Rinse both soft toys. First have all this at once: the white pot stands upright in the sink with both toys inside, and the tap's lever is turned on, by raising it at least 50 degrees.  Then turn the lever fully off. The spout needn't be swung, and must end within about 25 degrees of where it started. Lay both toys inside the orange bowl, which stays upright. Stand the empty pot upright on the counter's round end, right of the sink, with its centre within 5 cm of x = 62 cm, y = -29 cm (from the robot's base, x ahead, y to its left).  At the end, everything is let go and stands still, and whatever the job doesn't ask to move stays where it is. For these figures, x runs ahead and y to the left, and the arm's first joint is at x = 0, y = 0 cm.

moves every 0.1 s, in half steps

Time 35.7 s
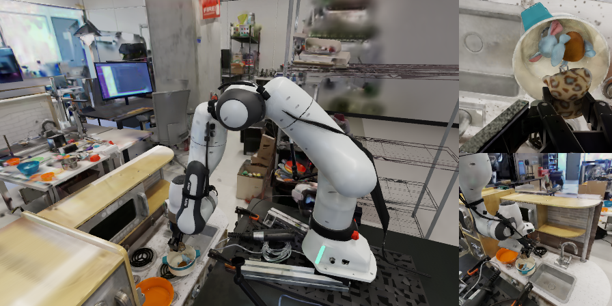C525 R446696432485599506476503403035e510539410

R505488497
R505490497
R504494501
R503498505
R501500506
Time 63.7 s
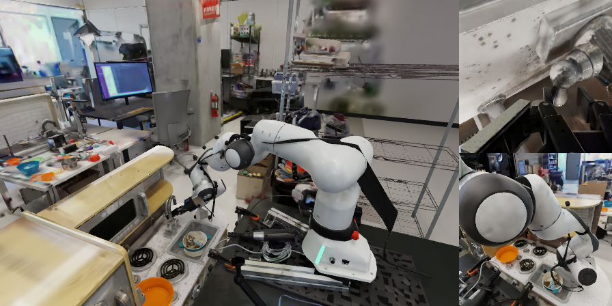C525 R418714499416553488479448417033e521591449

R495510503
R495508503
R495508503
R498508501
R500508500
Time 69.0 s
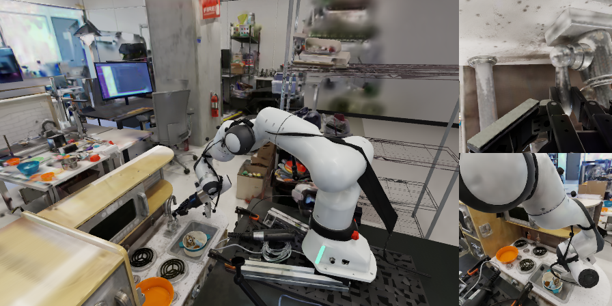C525 R426707498416553487505484401019e521578452

R494502501
R492502500496502499490
R489504502494502499490
R487504503490506498490
R483506504488506497490
R478510505484508498490
R474514506482510498490
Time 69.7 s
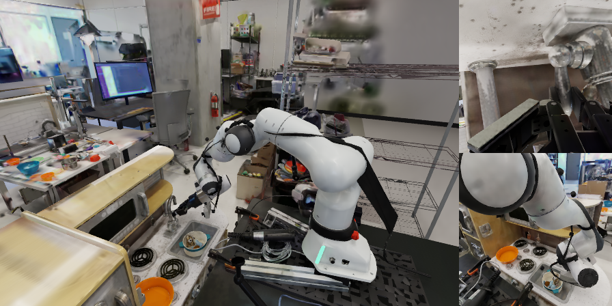C525 R425707498416553488500477403020e521578451

R469520507478512497490
R467524508476514496490
R465530510474514496490
R465534510474514496490
R469534507481510495490
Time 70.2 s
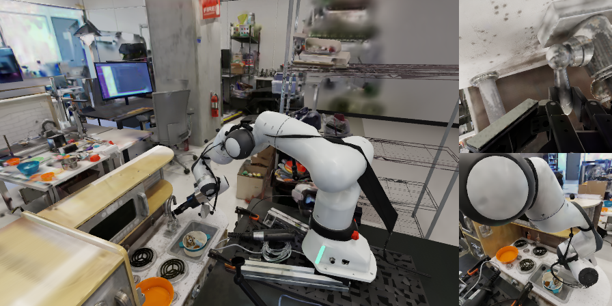C525 R422708499416552488489462408021e521582451

R474536506483508496490
R476538505483508494490
R478536505485508494490
R481538504485508494490
R483538502485508494490
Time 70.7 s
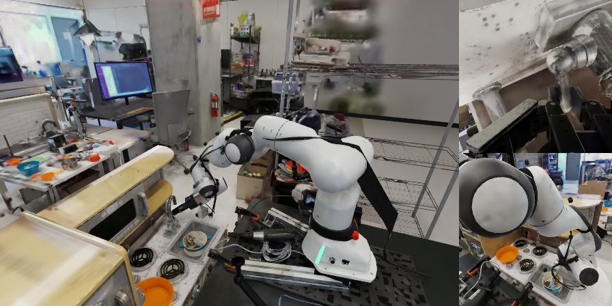C525 R419710500416552487483452414021e521587450

R485536503487508495490
R487536501489506495490
R490532500495504495490
R492530500
R492528498
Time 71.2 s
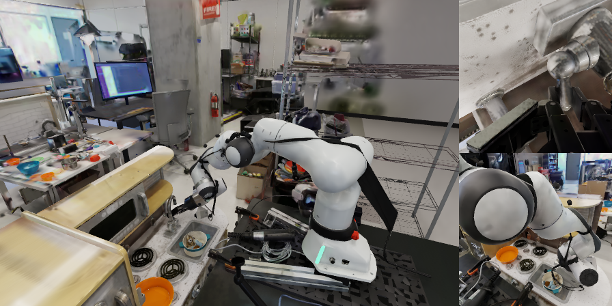C525 R418712500415551487480447418021e521590450

R494528499
R494526499
R494524499
R497520497
R499514498
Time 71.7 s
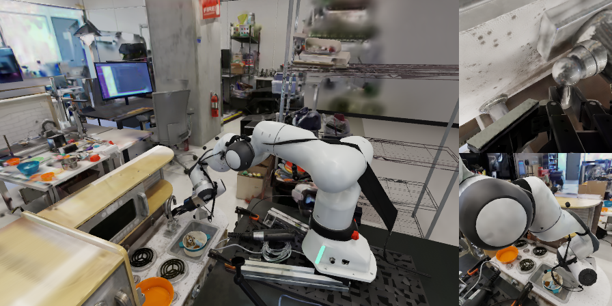C525 R417714500416552488478446419020e521592449

R501510496502494499490
R501506496502494499490
R503504497
R503502497
R503502497
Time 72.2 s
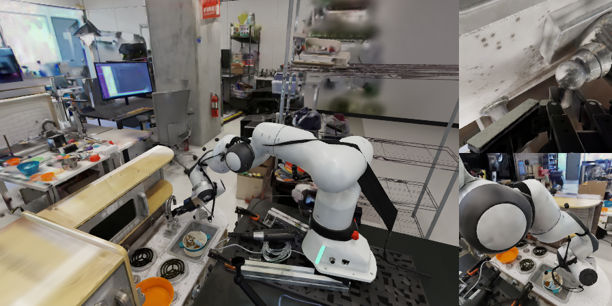C525 R417715500416553488478447418019e521594449

R503500497
R503500497
R503500497
R503500497
R503500497
R503500497
R503500497
R503500497502498500519
R503500497502498500519
R503500497502498500519
R502496500502498500511
